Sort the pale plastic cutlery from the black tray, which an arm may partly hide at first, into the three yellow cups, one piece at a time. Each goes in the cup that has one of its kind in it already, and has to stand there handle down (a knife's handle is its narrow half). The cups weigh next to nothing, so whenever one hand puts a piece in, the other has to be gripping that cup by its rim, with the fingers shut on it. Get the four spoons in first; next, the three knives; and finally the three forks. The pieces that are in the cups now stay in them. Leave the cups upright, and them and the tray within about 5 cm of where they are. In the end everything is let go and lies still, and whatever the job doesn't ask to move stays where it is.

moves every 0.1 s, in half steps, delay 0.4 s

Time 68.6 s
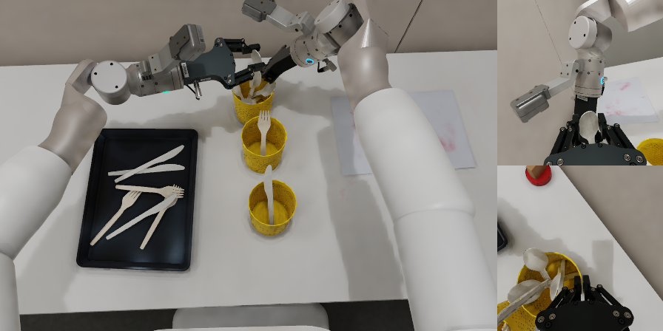C568 R508691382452584526550502587004e551617286 L508656367596508528525524406029e418632273

L494532497
L494524500500498497490
L496524498
L496528498
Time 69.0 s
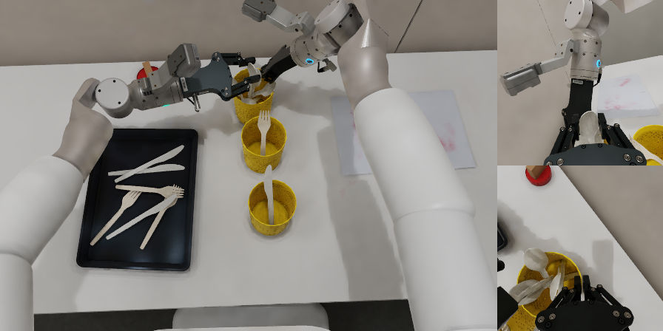C568 R508691382452584526550502587004e551617286 L506667366596504529527524407029e423637273

L496520498500500497490
L496518498
L497522500
L497520500
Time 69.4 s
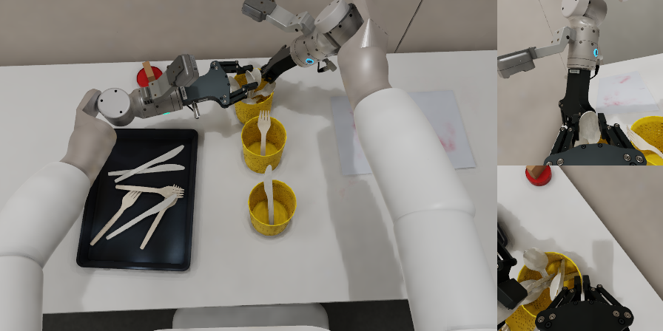C568 R508691382452584526550502587004e551617286 L505672366596503529528523407029e425640273

L497518500499498499490
L497512500
L499506499
hold
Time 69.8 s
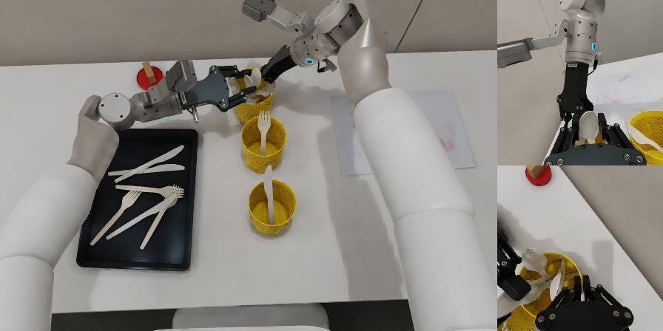C568 R508691382452584526550502587004e551617286 L504675366596502529528523407029e428641273

hold
hold
hold
hold
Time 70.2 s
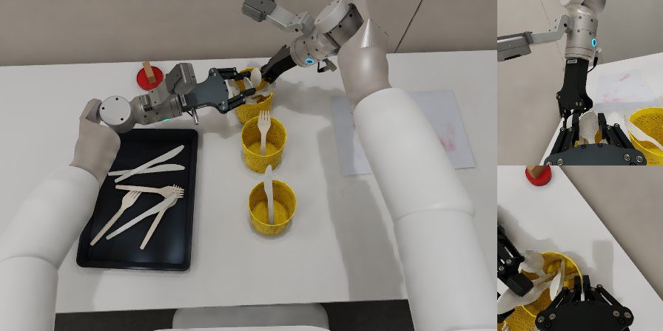C568 R508691382452584526550502587004e551617286 L504676366596501530529523407029e429642273

hold
hold
hold
L501502499500500500514
L501502499500500500512
L500502500500500500510
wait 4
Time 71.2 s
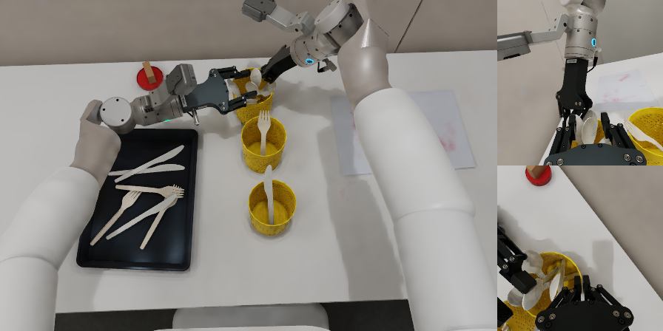C568 R508691382452584526550502587004e551617286 L504676366595501530529522407038e429642272

L487494495495498507500
L472488490492496515500
L451482482488496525500
L446478477483494529500
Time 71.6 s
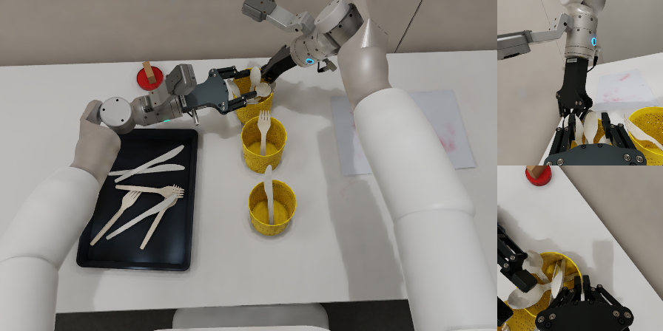C568 R508691382452584526550502587004e551617286 L504676366595501530529522407039e428642272

L445482469483494532483
L451490461483494532483
L456502456482494533488
L459510453482492533500
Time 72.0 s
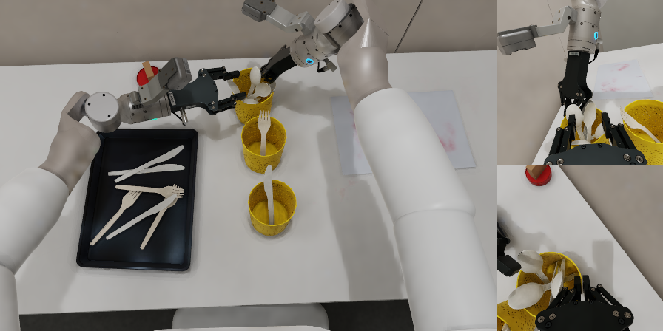C568 R508691382452584526550502587004e551617286 L498676365594513532530519406039e416638269

R500500500500500500519 L464514452483492532500
R500500500500500500519 L464518449483494532500
R500500500500500500515 L462520448480494532500
L461522449480492532500
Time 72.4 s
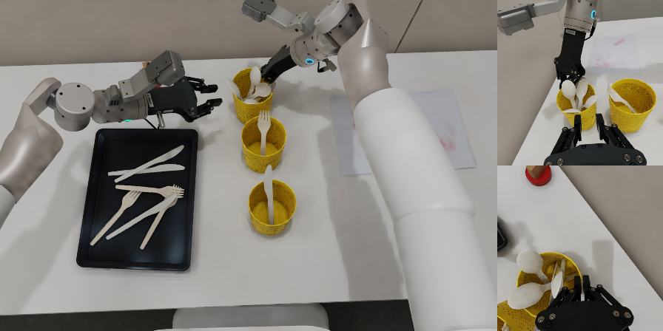C568 R508691382452584526550502587004e551617286 L486675357584542534532512406023e399626262

R500480500 L462522450483492532500
R501462501 L464522449483492532500
R503434506 L465522450485492531500e493490493
R500424506 L466522455485494528500e497494497
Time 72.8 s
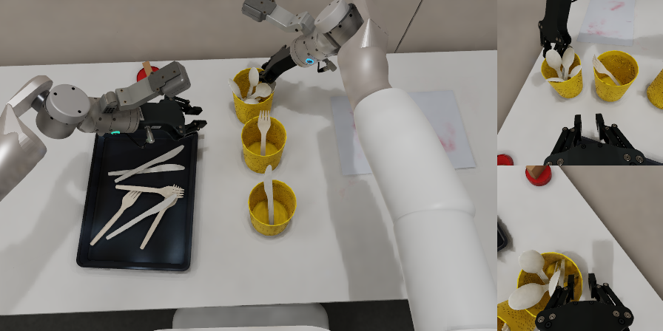C568 R508691382452584526550502587022e552617286 L478680347570564531535507407022e393619258

R500436506 L479514468488496519500
R499438499 L477514469489496521500
R500430492501496501500 L472520461488494525500
R502434496 L477518467489496521500
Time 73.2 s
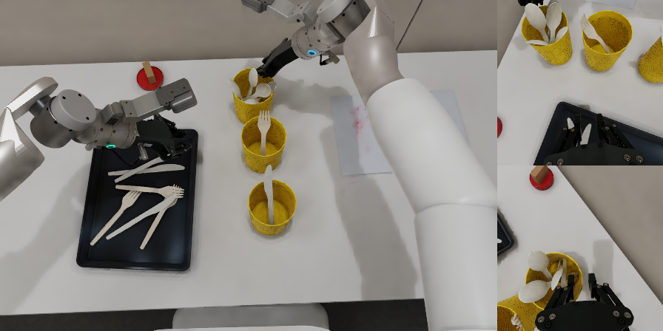C568 R508685381452584525550502587022e557613287 L471685338554580527539504408022e391615256

R503460468501486504500 L480516469489496518500
R505480441500478506500 L476518468488496519500
R510484431500476506500 L475522464488496522500
R502488425501474507500e576502476 L476522465488494522500
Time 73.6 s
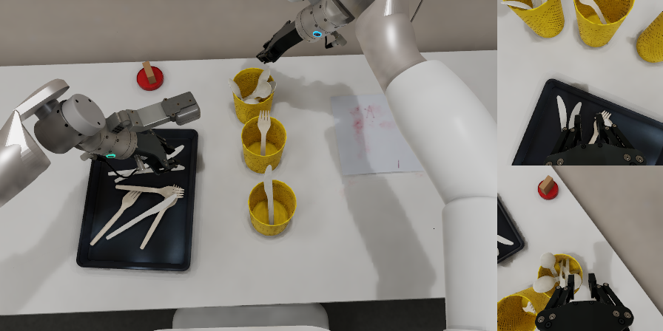C568 R508671381452584525548502587022e564606286 L465689330538591520543502410022e391614256

R503492424503474506500e572508475 L476522465488494522500
R503496424501474507500 L475520464486496521500e513478518
R499496452500482506500 L484512477491498514500e511472515
R506498454500484503500 L480512481492498515500
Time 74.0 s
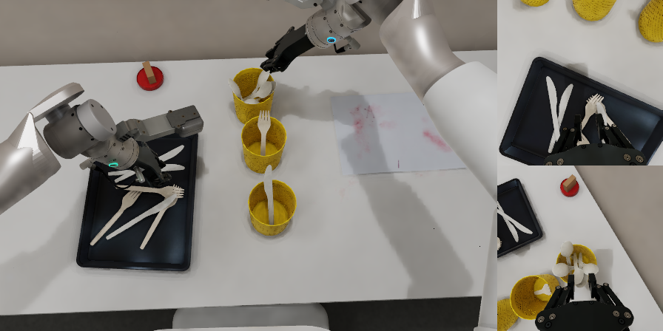C568 R510667370446582518535503593022e577602284 L460693323524596513547500412022e393613258

R508498438501478504500 L474518472491496519500
R510498425501476504500 L472522466488494522500
R506500454500486503500 L478512482494496517500
R505502452500484503500 L474510483494496517500
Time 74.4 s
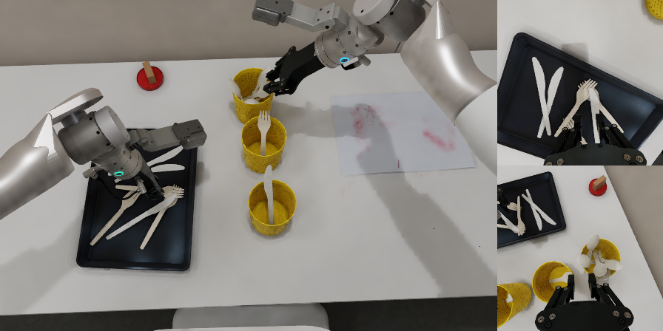C568 R510666357441580510520503598022e588603279 L456697317511599506549499413022e395609261

R508504438501478504500 L470516473491496519500e534454523
R510506425500474506500 L464520470488496525500
R506506454500484503500 L475512485494498517500
R506508456500486503500 L487504498498498507500
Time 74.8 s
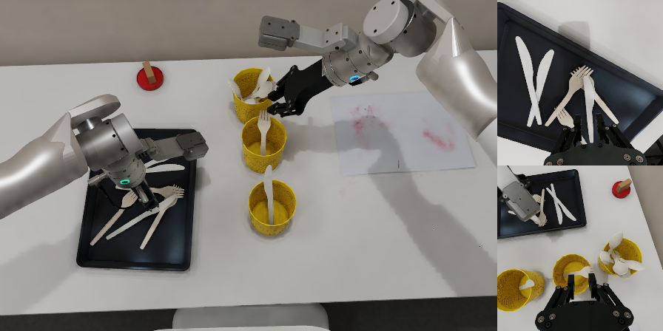C568 R511666346438578502507503600022e595603275 L452701311500600499552499415022e399603265

R508510441501480504500 L494498500e518466505
R511514430501476504500 L496498501e521458505
R508518430500476506500 L490496507
R508522430500476506500 L494498503
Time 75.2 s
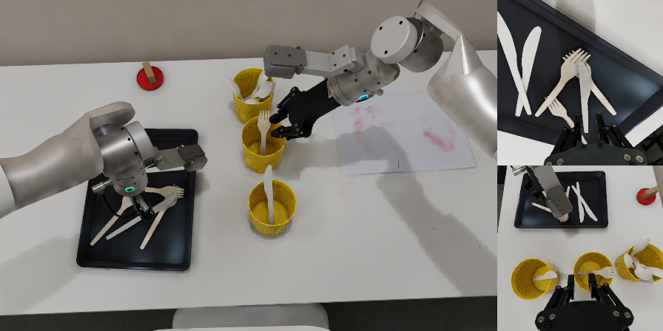C568 R512667335436577494494503600022e599603272 L448704307489599493554500416022e405597269

R508524435500480503500
R508526435500480503500 Le514476503
R508528438501480504500 Le515474502
R508528444498482504500 L496498501
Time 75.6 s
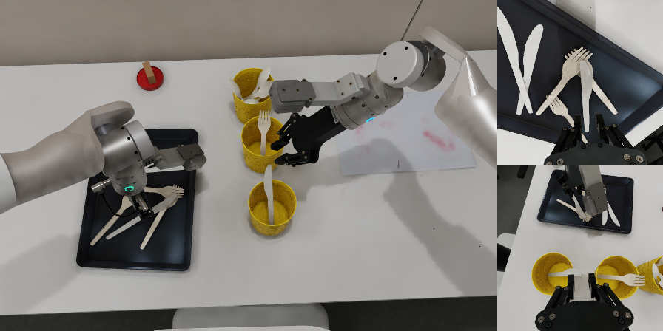C568 R514669321435574483476501597022e604605268 L448703307488599493555500416022e408593270

R506516465499488501500e504492496
R505514473500490503500e503488497
R504512475501492501500
R505514473500492500500
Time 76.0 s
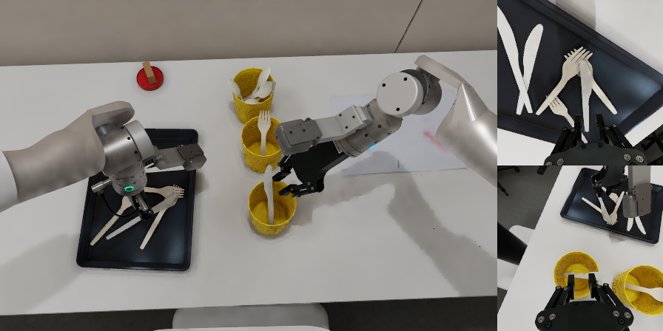C568 R515675308436573474462499593022e608606265 L447703307488599493555500416022e409591270

R505508479501492501500
R504508483500494503500
R505508485
R505508485500496500500 Le506490500
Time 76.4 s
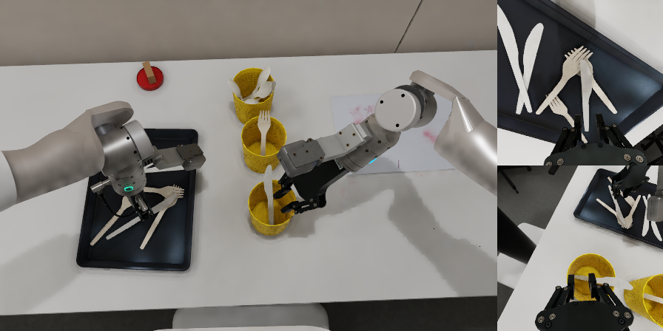C568 R516678302437572470456499590022e608606264 L447703307488599492555500417022e409591270

R503508486500494500500e499488501 Le506490500
R501508486e497486503
R500504492500496500500
R502500496
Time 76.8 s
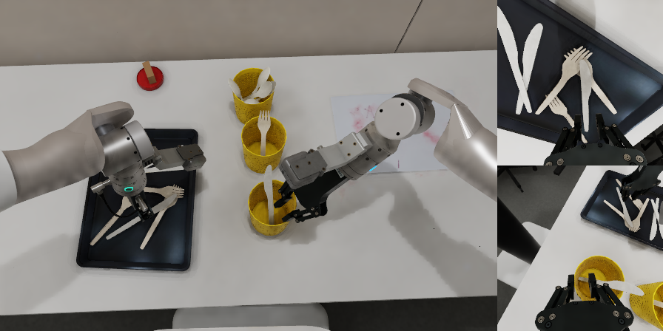C568 R516679299438571467452498588022e609606263 L447703307489599492555500417022e409590270

hold
hold
hold
R500502500 L500504500
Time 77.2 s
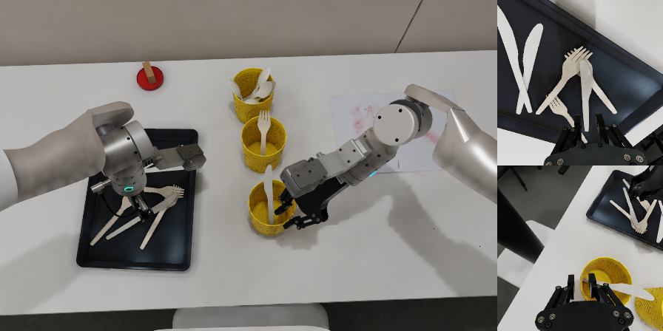C568 R516681296439571465450499586022e609605264 L447703307488599493555500417022e410589270

R499506501 L500508500
R497512500 L497512500
R499516499 L496516501
R500514497 L496514501
R500514497 L496514501
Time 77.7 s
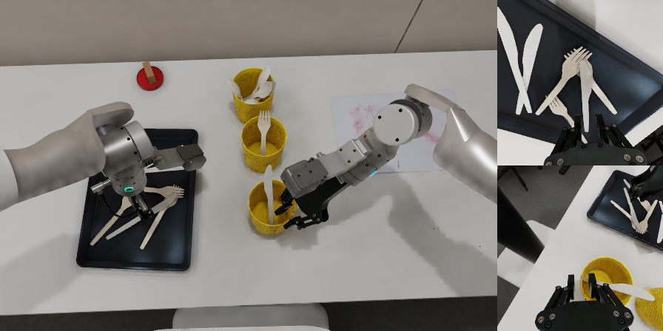C568 R516681296439571465449499586022e609605264 L448704307489599493555500416022e410589271

R499516499 L496514501
R499514499e496492504 L496514501
R500514500e494490505 L496514501
R501514501 L496514501
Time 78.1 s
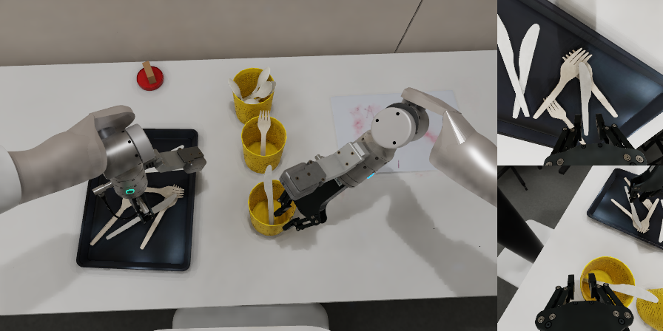C568 R516683296439571465449499586022e608606264 L447706306489599492555500416022e410591271

R501512501 L496514501
R500512500 L497514500
R500516500 L496516501e494518500
R500514500 L497514500e494516500
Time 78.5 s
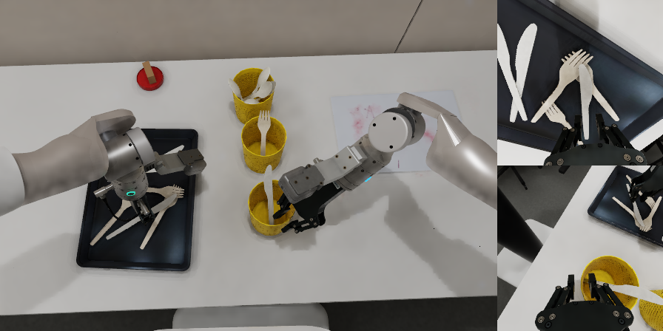C568 R516686296439571465449498586022e607605265 L447708306489599492555500416022e410592271

R501514499 L499510501
R500516500 L500508503
R500516500 L501506504
R500508500 L500506503
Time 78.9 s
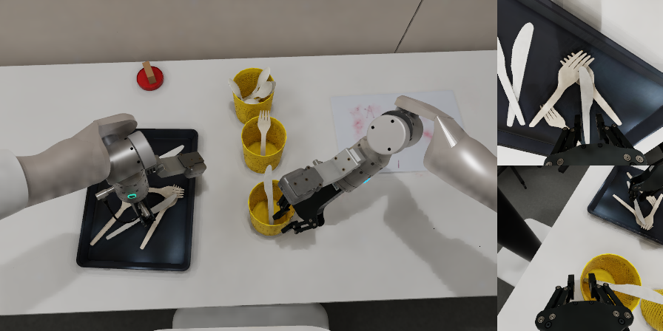C568 R516688296439571465449498586022e607606266 L447711306488599492555500416022e410594272

L500508503
L500510503
L500510503
Re499488501 L500508500
